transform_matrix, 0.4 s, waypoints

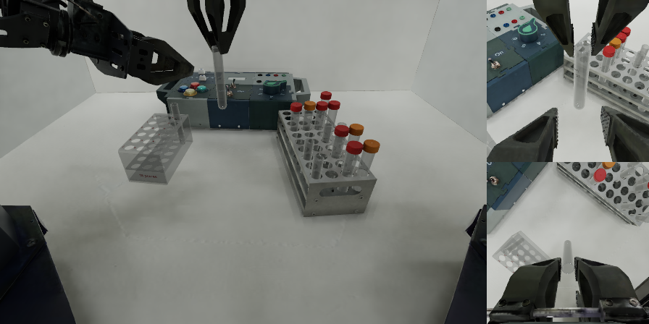R 284 50 233, -2 -2 -100, -78 -63 3, 14. L 244 105 214, 58 -70 -42, -77 -64 0, 31. Camera -117 8 313, 80 2 -60, 1 -100 -2
right matrix: 0.626 -0.779 -0.020 0.284 -0.780 -0.626 -0.024 0.050 0.006 0.030 -1.000 0.233; gripper: 0.014
left matrix: 0.268 -0.766 0.585 0.244 -0.319 -0.643 -0.696 0.105 0.909 0.000 -0.416 0.214; gripper: 0.031

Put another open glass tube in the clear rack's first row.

right matrix: 0.642 -0.767 -0.007 0.284 -0.767 -0.642 -0.002 0.057 -0.003 0.007 -1.000 0.243; gripper: 0.000
left matrix: 0.267 -0.769 0.581 0.246 -0.322 -0.640 -0.698 0.102 0.908 0.000 -0.418 0.214; gripper: 0.032
